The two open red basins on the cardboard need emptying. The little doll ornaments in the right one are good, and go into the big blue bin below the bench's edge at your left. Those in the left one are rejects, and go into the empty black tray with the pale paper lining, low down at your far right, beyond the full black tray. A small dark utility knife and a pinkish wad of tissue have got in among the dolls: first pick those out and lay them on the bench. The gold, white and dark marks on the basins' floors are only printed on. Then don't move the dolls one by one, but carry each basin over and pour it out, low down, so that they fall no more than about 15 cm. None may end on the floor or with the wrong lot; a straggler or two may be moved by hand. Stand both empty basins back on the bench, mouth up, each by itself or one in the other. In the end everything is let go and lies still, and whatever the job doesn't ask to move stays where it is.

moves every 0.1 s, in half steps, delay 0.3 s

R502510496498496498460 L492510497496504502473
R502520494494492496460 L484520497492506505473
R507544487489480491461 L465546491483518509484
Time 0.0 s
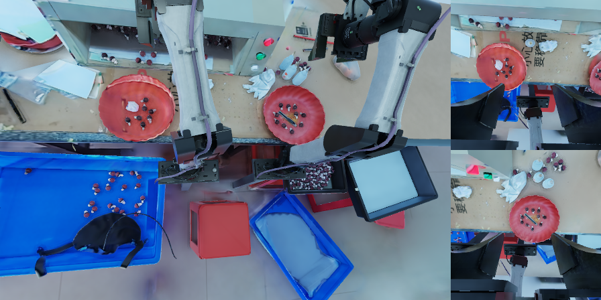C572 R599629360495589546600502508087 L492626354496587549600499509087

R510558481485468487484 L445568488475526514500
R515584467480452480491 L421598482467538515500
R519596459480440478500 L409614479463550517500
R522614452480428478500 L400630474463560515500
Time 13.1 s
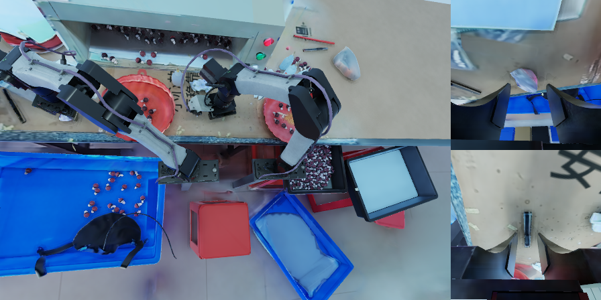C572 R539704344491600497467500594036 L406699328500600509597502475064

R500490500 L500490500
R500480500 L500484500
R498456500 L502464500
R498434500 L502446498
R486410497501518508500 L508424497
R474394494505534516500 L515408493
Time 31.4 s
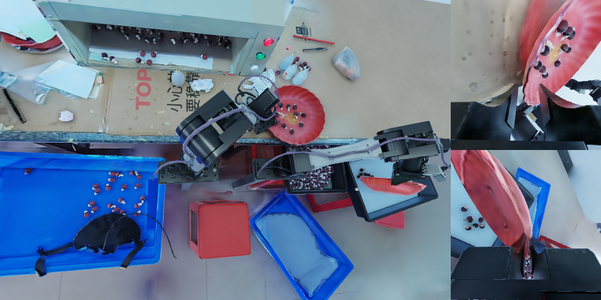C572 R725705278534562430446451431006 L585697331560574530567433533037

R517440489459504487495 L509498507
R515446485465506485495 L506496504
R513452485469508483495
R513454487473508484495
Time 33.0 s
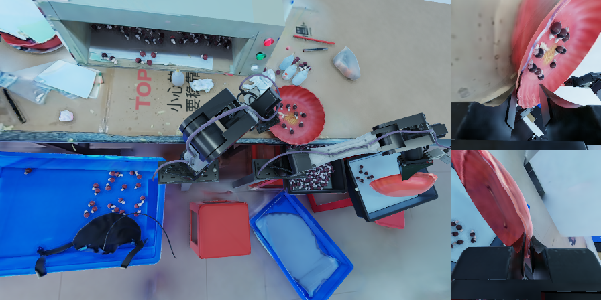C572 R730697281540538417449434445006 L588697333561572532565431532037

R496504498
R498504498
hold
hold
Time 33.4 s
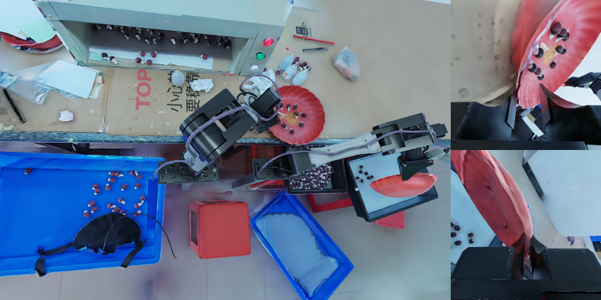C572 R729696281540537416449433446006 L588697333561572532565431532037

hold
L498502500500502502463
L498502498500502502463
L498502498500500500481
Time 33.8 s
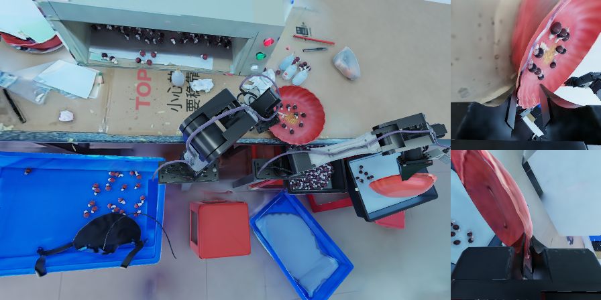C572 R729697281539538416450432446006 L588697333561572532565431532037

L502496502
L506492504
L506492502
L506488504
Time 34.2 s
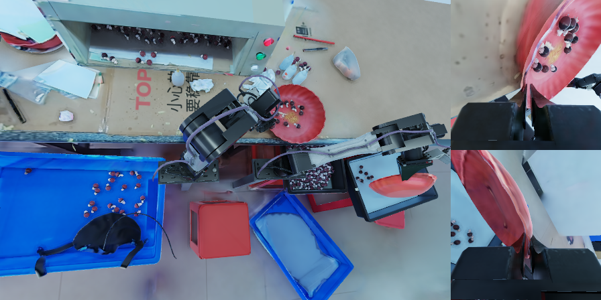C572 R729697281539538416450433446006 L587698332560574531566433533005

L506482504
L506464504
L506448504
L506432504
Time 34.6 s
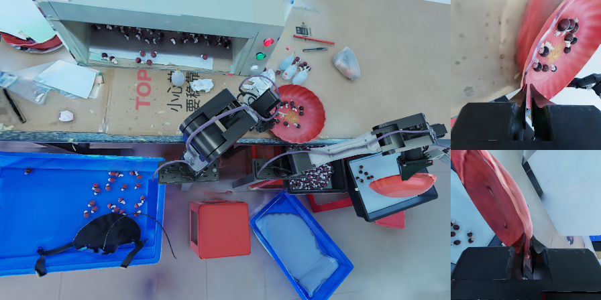C572 R729697281539538416450433446006 L587698332560574531566433533005

L507420507504500494496
L507430507
L506448504
L502468502
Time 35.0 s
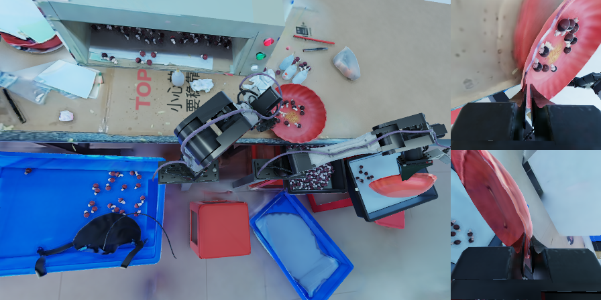C572 R729697281539538416450433446006 L586694332559574531566433533005

L502476502
L504476504
L507470507504500494496
L511468509504500494496
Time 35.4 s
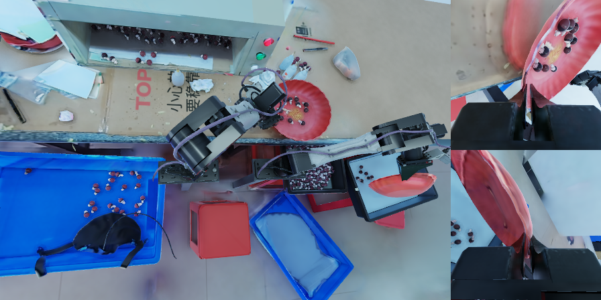C572 R729697281539538416450433446006 L586689332559574531566433533005

L511468509504500494496
L511470509504500494496
L507480507504500494496
L502494502
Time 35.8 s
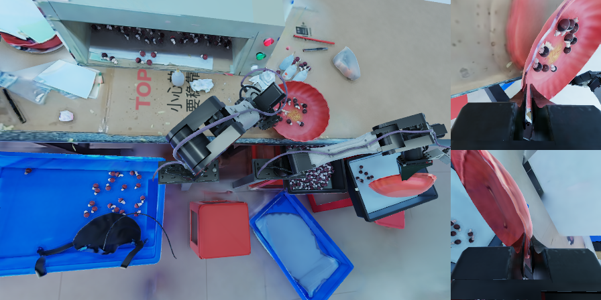C572 R729697281539538416450433446006 L586689331559575530567434534005

hold
hold
hold
R496492498506500496495 L488504503500502502496
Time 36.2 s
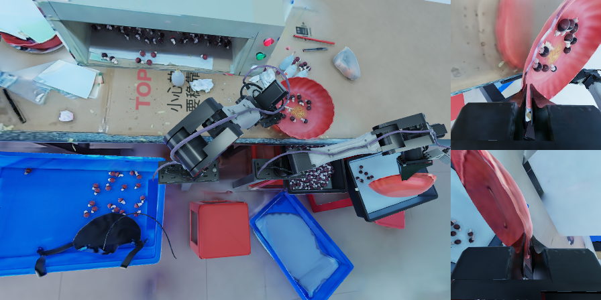C572 R729697281540538417450433445006 L587686333561573532565431532005

R495486494512500495495 L475504506500504502496
R485470487527502492495 L453504508498508504496
R476450478539504487495 L435506509498512504496
R464416469556508478495 L406508500496518506496
R459386467569512469495 L387516489495526508496
R452376478579514464495 L364520471491530507496
R443388491587514463495 L355522456490534505496
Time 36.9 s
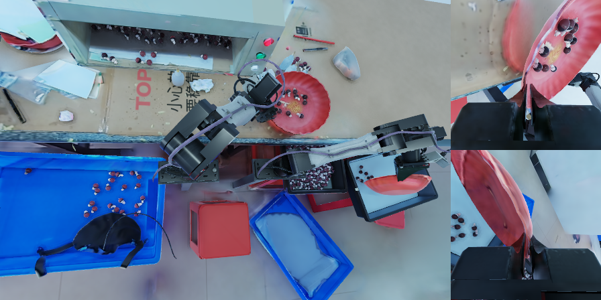C572 R727699280539548421450439438006 L581684338560572534565431531005

R429412514593510469495 L355520436488532503496
R419430534596506474495 L358518422486530499496
R410446569600496480495 L369516411484522497496
R404454601602486484495 L377512406483516493496
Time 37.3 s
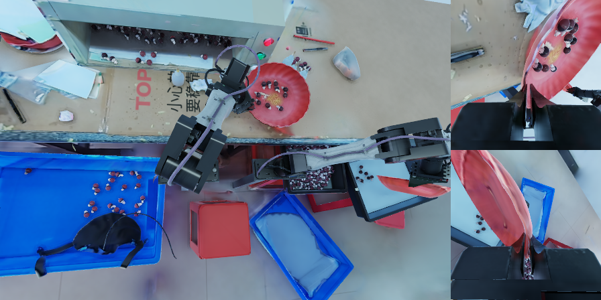C572 R720682274542566438436474428006 L559683343558573535568432528005

R399470636599472490495 L392506401483508489496
R399480660595460496495 L404500400483502485496
R400494674588450499495 L417488405487494483496
R403500679582446501495 L429478412490490479496
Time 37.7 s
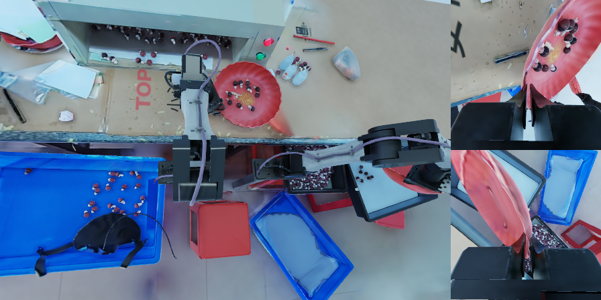C572 R706676279547583471434511426006 L532684340553576537570436531005

R403504681576444500495 L439472417494484477496
R407502687575440496495 L446470419494478473496
R407504685573440494495 L454472420494470469496
R407508677571442494495 L460472425497464468496
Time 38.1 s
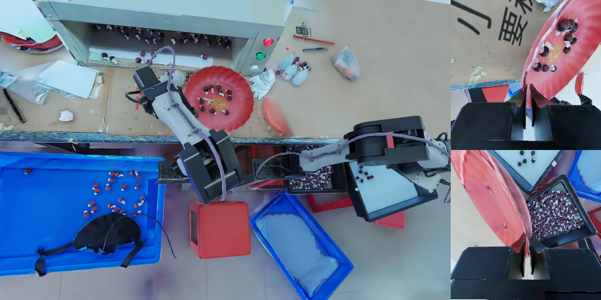C572 R689681299542590511445535424006 L509684331544579543568439542005

R428516641559454493495 L460474427501456468496
R449520608549464490495 L460476429503450468496
R476522568537478489495 L459480431505442466496
R490530545527486490495 L459482436507438466496
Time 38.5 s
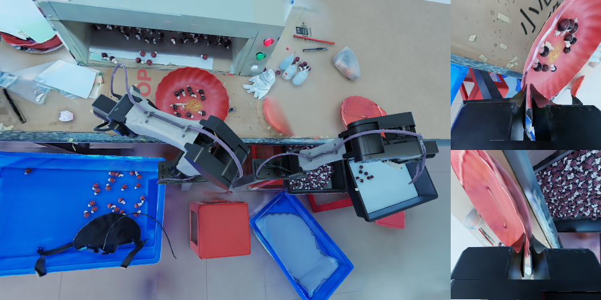C572 R674689323529585545461553425006 L491682321531579553556440557005

R493524534521490492495 L459488440511434469496
R488520527516492495495 L456492446513430469496
R484516521512492497495 L450498446516428473496
R480514518510492501495 L438502447518424475496
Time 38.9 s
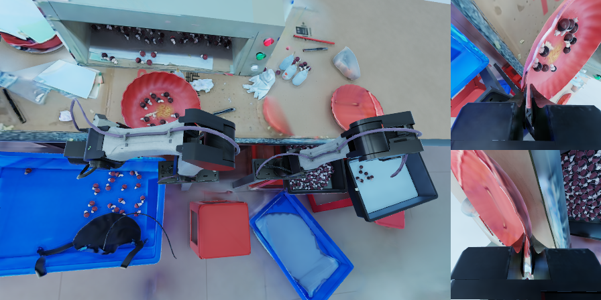C572 R671695331528577557469563429006 L474682308509579561531439573005

R481510514508492501495 L428506444522420480496
R479510512506492500495 L422508444523418484496
R477508512506494500495 L417514437525416486496
R477508510506494502495 L409518434527416490496
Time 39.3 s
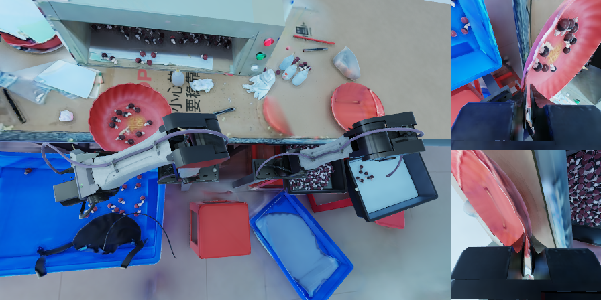C572 R672697332529575560470566431006 L462683294487579560500440580005

R477508510506494502532 L403526428529418492496
R477506510504494502532 L402532426528418496496
R481502509504494502524 L402540424526422498496
R493496507504496498500 L404546422522426500496
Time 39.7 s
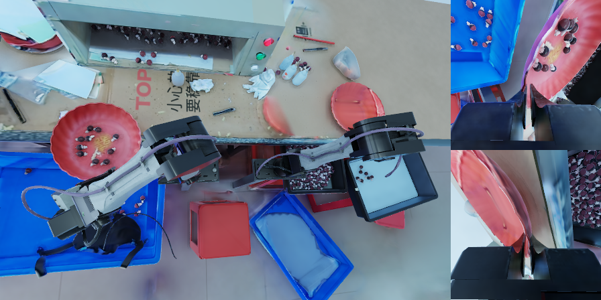C572 R672697333529574561471567432009 L447687279463579549467439572005

R498486500504496498500 L412554425514434499496
R496482494 L422560425506440498496
R492468479 L435556435498450500496
R487456467 L447552441494458500496
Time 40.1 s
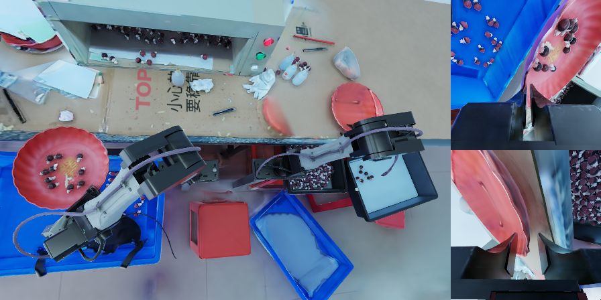C572 R669699333527574561471567432036 L433694265445576534443436552005

R482432452 L463542459496468500496
R480414444 L476538474498476498496
R480406452 L491532491502486496496
R481408462 L500532504506494496496
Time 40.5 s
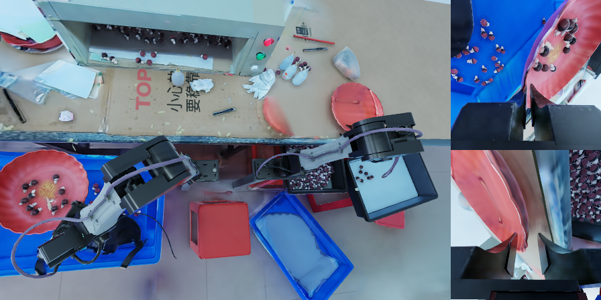C572 R667697331525574562472567432036 L422700254437576516433437540005

R480426474 L507532513508498495496
R480442480 L511532517511500493496
R483458487 L513532519511500493496
R489466491 L514532521511502493496
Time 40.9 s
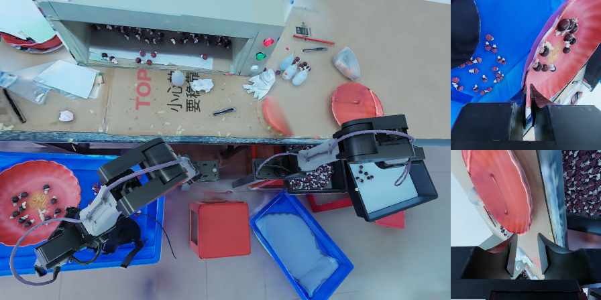C572 R666686325527573562473568432036 L419700249435575507432437537005

R496468494 L513528519511502493496
R500468494 L511518517508502495496
R505468492 L505508512506502498496
R505468492 L503502510
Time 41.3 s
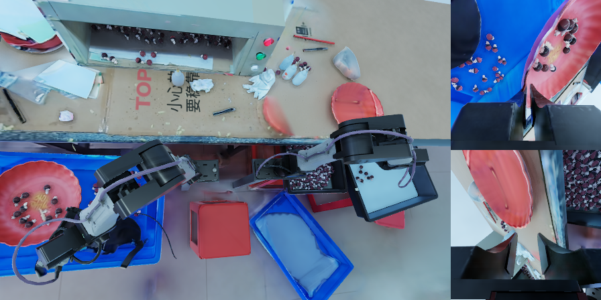C572 R664684324524574563472567431036 L419702250436576508430438535005

R504472494 L503500508
R500484498 L500498506
R498496500 L500498504
hold
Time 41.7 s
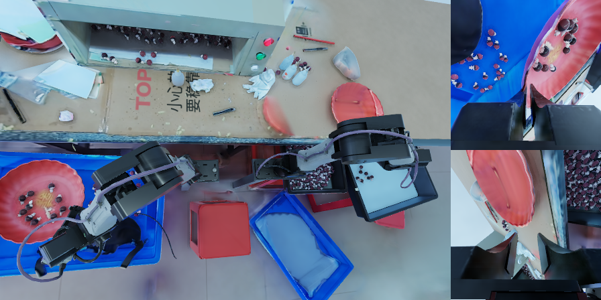C572 R664681323526573563472568432036 L420704251437577509429438534005

hold
hold
hold
hold
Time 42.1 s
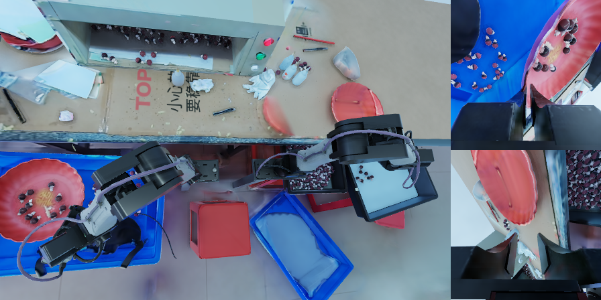C572 R664680323526573563472568432036 L420704251437577510430437534005

L496504494494498500496
L493510489490496499496
L480520474478492498496
L471532460466488499496
L461540439452480500496
L452542424440474501496
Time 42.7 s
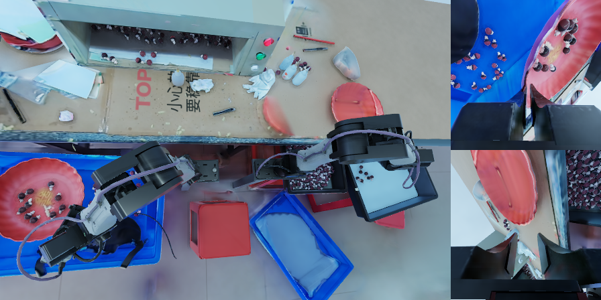C572 R664680323526573563472568432036 L419704252436576510430437535005

L449534416429472504496
L447524411423472508496
L451508414417472509496
L453494416413472511496
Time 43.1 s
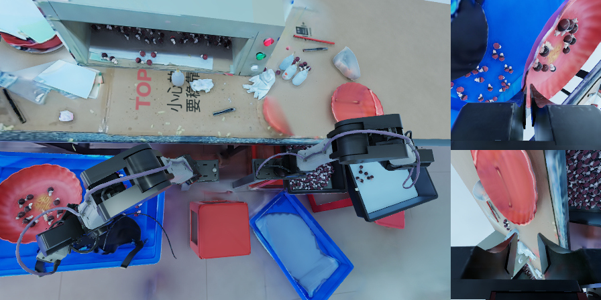C572 R664680323526573563472568432036 L415712249438578495428445543005

L458478424411476511496
L463464433413478513496
L470452443415482513496
L476442454419484513496
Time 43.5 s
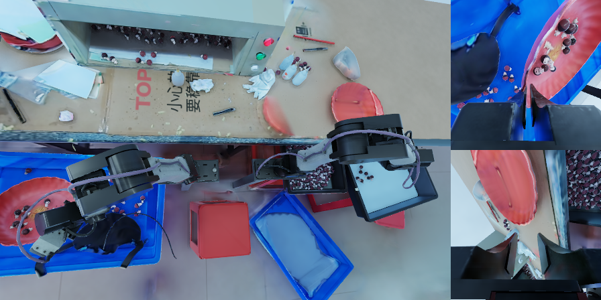C572 R664680323526573563472568432036 L409718245438572468426460554005

L481434464423486512496
L484428473425488512496
L488424479429490510496
L493424485431490506496
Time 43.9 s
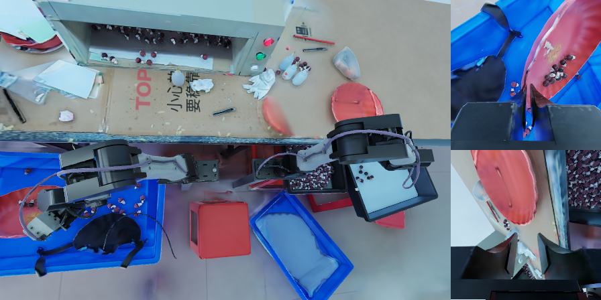C572 R664680323526573563472568432037 L405718245436557449428479567005

L497426492433492505496
L500426496436492503496
L504430502436492499496
L508432505436492497496
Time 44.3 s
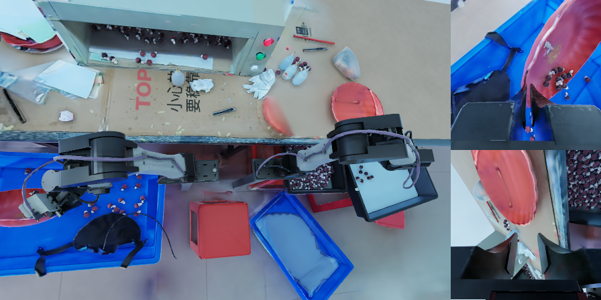C572 R664680323526573563473568432037 L402713248431541440434500575005

L510436503440490495496
L516442501446488496496
L519448491458484497496
L521456484466482499496
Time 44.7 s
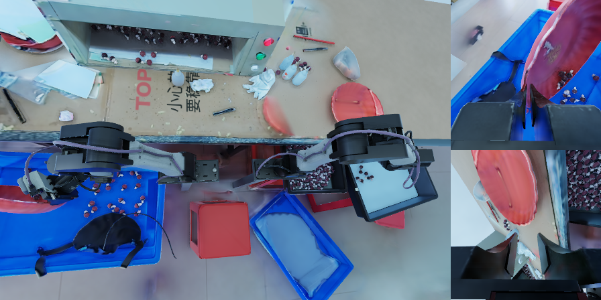C572 R664680323526573563473568432037 L400708255426527438442523578005

L522464476476480502496
L522472474484480505496
L520478476490480505496
L520482478492480505496
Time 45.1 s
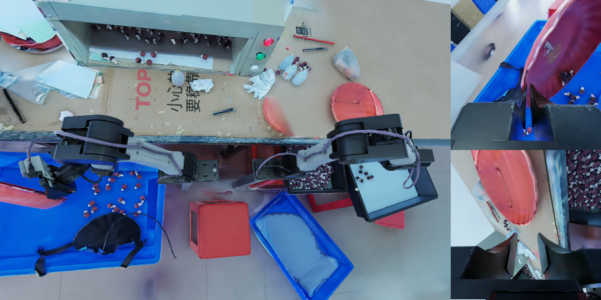C572 R664680323526573563473568432037 L399703258425518437446539575005

L520484478494480505496
L520484478494482505496
L518488479496482504496
L515492483496486502496
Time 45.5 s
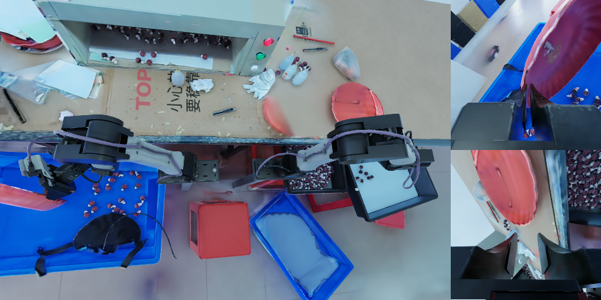C572 R664680323526573563472568432037 L400702258425516435446541573005

L511496487498490502496
L507498493498494500496
L504502496
hold
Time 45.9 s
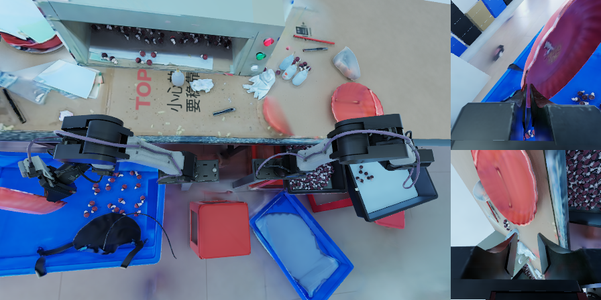C572 R664680323526573563472568432037 L401700256429513431441542569005

hold
hold
hold
hold
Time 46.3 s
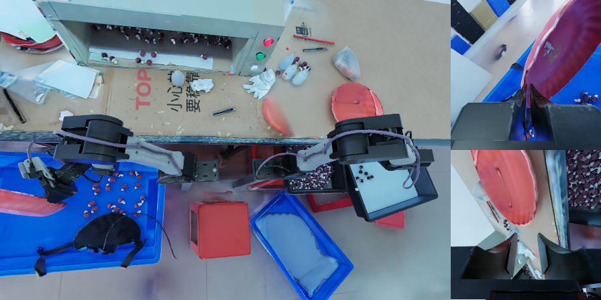C572 R664680323526573563472568432037 L402700255431512429439542567005

L498498502506502500496
L496494500510504503496
L494482500522508506496
L490468499533512511496
L486446503551516516496
L486434503564518523496
L495440514577520520496
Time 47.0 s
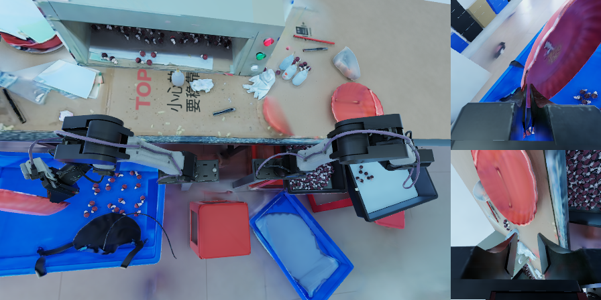C572 R664680323526573563472568432037 L403701255430516430440540569005

L506454525583522515496
L521466544590524505496
L532472557594526500496
L544472574597526492496
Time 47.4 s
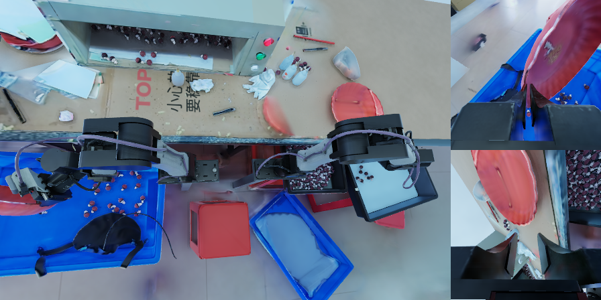C572 R664680323526573563472568432037 L402689253424524439440512579005

L553470585595528486496
L562466603592534477496
L569458616586540475496
L588462633577548466496
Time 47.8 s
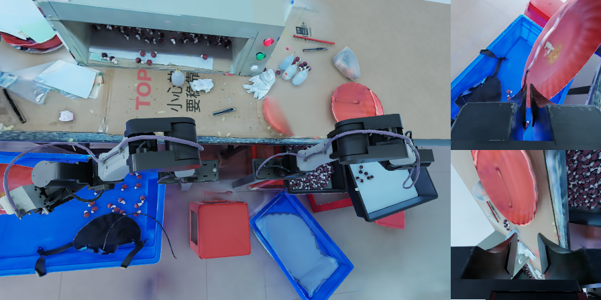C572 R664680323526573563472568432037 L407683257419542459447478582005

L605468645571556460496
L620476652562566453496
L632480653554572450496
L640484652546580452496
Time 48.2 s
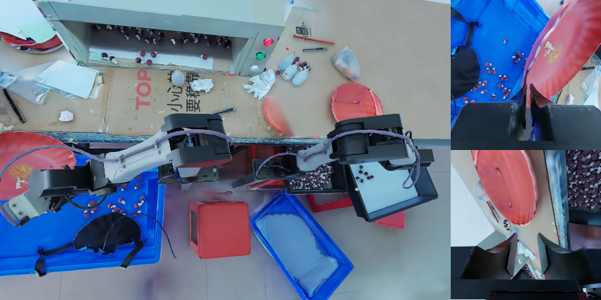C572 R664680323526573563472568432037 L416679270422562491456456578005

L647486648542584453496
L651492647540590457496
L653496639540592457496
L652514627540588455496
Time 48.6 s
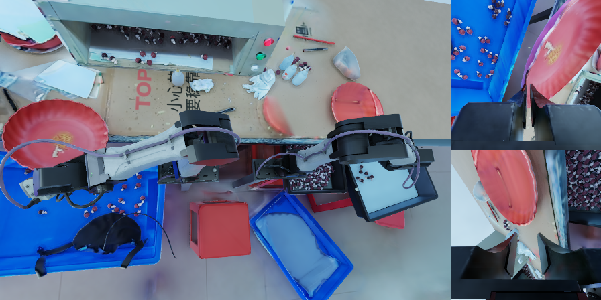C572 R664680323526573563472568432037 L432681288442577526468449580005

L649524614540584455496
L617532586535564465496
L593540560530544472496
L569534538526524478496
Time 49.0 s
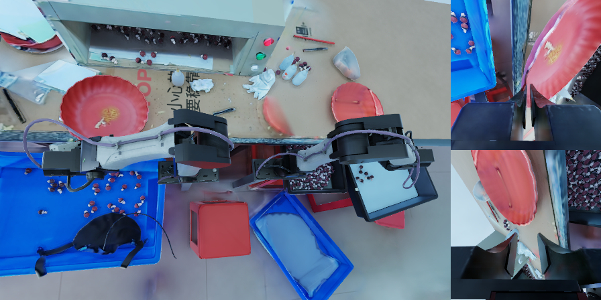C572 R664680323526573563472568432037 L449686306476581553493444583005

L544526528523512486496
L526510524521506492496
L524508520517504491496
L525504514513504491496
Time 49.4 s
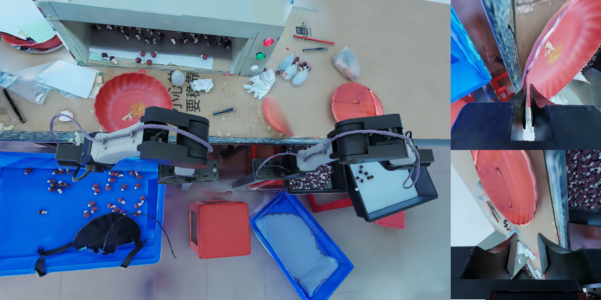C572 R664680323526573563472568432037 L460695313498579561504439579005

L527504510509504491496
L529500508507504489496
L529500508507504489496
L529500508507504489496
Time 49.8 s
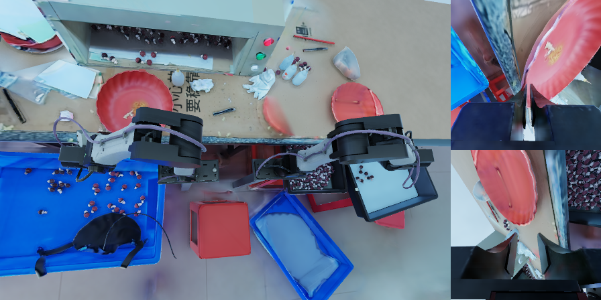C572 R664680323526573563472568432037 L460698314498576565505435576005

L529500508507504489496
L529500508507504489533
L529500508507504489533
L529498508507502489525
L527490508507502489500
L521488508507500491500
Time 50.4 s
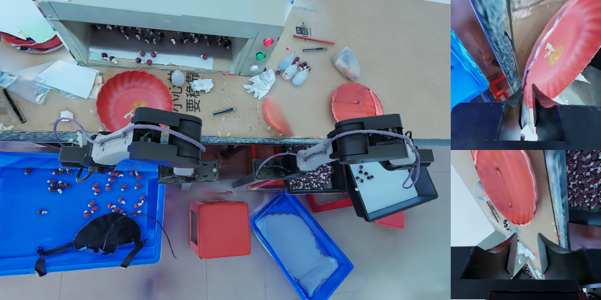C572 R664680323526573563472568432037 L460699315497576565506435576023

L517486507507500491500
L516488505505500492500
L510486499502500494500
L505482492
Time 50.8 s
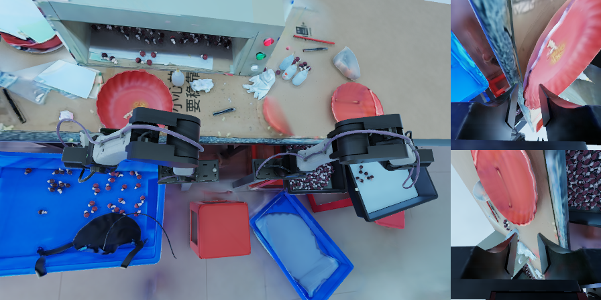C572 R664680323526573563472568432037 L461699315499575566505434575036

L498470478
L491456465
L484436451500498506500
L487422443499500508500
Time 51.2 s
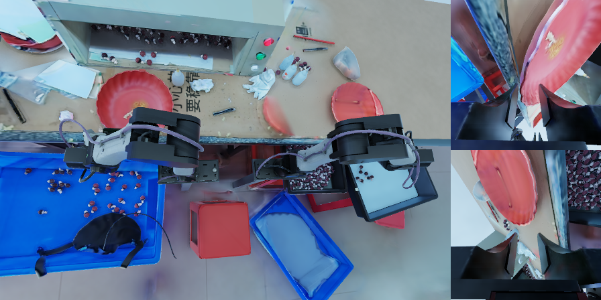C572 R664680323526573563472568432037 L465698315504574567503433574036

L494420449
L503422458
L510438471
L512450477
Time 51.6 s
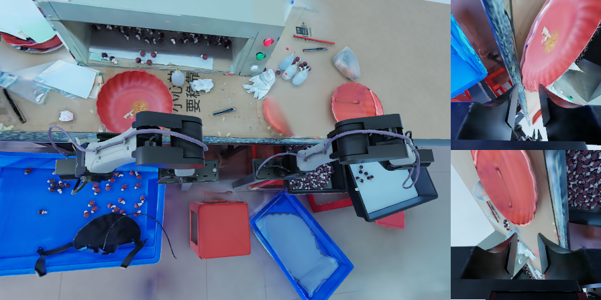C572 R664680323526573563472568432037 L462690309502573568503432573036

L509468483
L503480486
L499486488
L495488488494498504500
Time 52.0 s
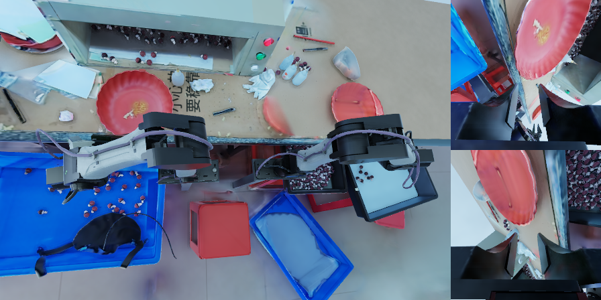C572 R664680323526573563472568432037 L463682305503572569504431572036

L493490487494498504500
L491490487494498505500
L493492487494498504500
L497498490494498502500
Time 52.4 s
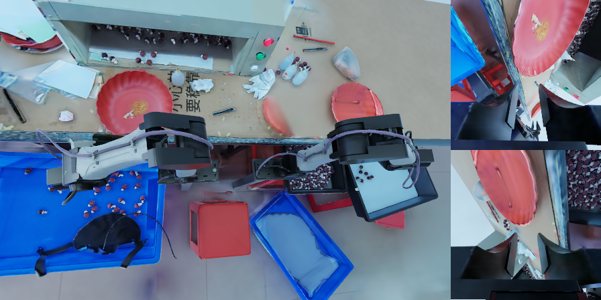C572 R664680323526573563472568432037 L464681305505572569503431572036

L500502494
L500504496
hold
hold
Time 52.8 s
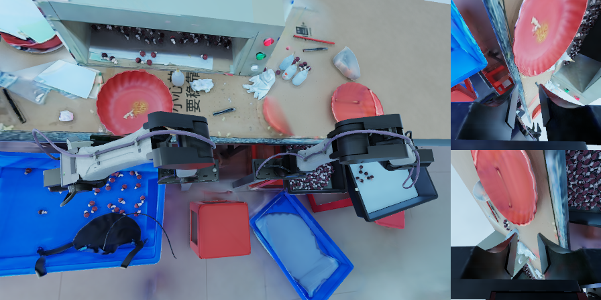C572 R664680323526573563472568432037 L463679304502573568504432573036

hold
hold
hold
hold
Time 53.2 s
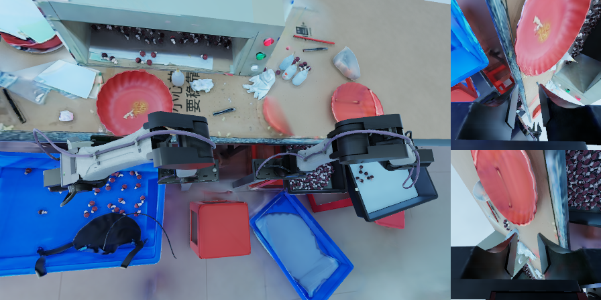C572 R664680323526573563472568432037 L463680304503574567504433574036

hold
hold
hold
hold
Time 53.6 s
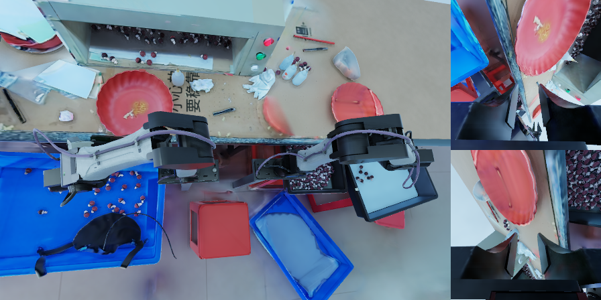C572 R664680323526573563472568432037 L463680304503574567504433574036

hold
hold
hold
hold
